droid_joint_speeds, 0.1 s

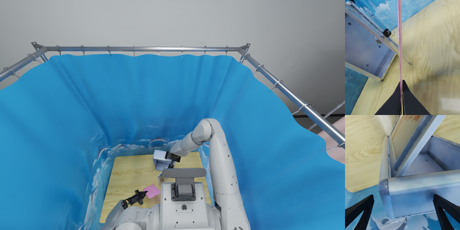R joints 58 -186 -24 107 -27 -7 14, 501 24 291, 23 11 -97, 23 96 16, 90. L joints -40 40 -5 -98 -25 -45 13, 268 249 116, 52 -81 -27, -73 -26 -63, 1. Camera -42 67 1440, 69 -4 -72, -2 -100 3

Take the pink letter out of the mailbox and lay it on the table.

[0.00, 0.00, 0.00, 0.00, 0.00, 0.00, 0.00, 0.01, -0.11, 0.22, -0.30, -0.33, -1.51, 0.71, -0.70, 1.00]
